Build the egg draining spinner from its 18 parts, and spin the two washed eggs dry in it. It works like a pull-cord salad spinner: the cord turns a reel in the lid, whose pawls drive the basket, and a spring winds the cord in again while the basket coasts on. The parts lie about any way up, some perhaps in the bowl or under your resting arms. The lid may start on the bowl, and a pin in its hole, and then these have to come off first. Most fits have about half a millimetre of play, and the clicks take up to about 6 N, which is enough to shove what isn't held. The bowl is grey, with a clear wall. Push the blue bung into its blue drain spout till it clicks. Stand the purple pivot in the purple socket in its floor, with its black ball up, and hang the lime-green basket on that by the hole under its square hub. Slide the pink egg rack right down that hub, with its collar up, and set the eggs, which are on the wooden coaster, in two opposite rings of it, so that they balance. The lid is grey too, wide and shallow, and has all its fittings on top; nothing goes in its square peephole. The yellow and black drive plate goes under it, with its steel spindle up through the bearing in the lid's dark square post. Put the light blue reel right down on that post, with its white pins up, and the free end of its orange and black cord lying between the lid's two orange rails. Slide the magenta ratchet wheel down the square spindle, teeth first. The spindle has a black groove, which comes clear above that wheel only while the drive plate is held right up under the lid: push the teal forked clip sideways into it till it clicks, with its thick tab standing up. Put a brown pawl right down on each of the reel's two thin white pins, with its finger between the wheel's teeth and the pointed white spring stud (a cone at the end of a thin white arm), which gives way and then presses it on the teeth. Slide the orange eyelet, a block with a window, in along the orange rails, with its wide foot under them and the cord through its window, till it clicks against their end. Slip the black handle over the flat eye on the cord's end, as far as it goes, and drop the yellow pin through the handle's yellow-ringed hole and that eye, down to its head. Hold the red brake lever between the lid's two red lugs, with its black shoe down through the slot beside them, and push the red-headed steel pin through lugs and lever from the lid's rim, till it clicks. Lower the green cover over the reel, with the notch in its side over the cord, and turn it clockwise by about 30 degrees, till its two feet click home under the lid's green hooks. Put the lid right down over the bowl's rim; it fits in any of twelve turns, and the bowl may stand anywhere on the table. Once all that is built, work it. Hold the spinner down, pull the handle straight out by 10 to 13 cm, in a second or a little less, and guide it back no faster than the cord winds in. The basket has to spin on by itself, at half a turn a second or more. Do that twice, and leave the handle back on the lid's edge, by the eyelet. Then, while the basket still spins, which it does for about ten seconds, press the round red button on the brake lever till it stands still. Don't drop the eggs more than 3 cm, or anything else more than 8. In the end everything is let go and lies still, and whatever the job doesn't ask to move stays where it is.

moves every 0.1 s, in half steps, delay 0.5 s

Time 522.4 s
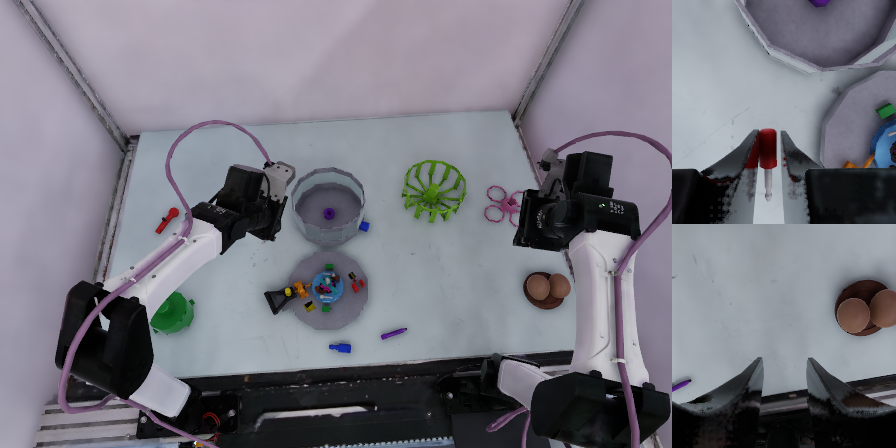C560 R586678343506588548599503483028 L463700365533576555585501448012

L580472448509544487490
L585474441507548487490
L586474435505550488490
L579474442505544488490
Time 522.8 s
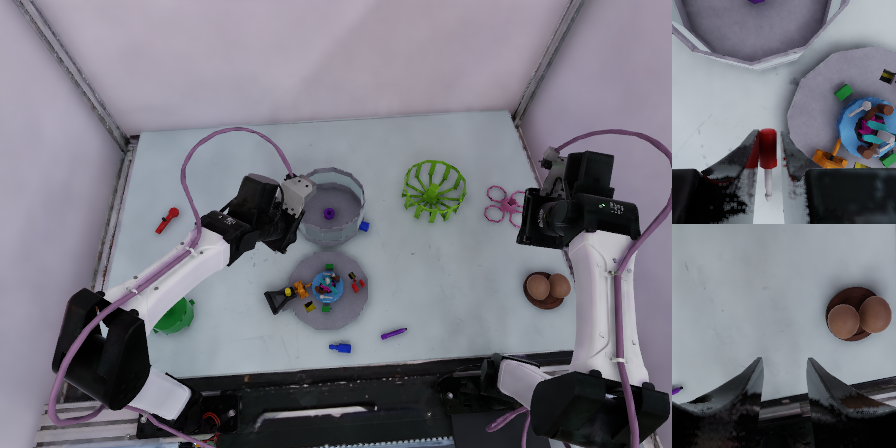C560 R588677344509587549599500483028 L473700358543576549574501433012

L585476439505548486490
L589476441505550486490
L580476452505544486490
L588486453505544486490
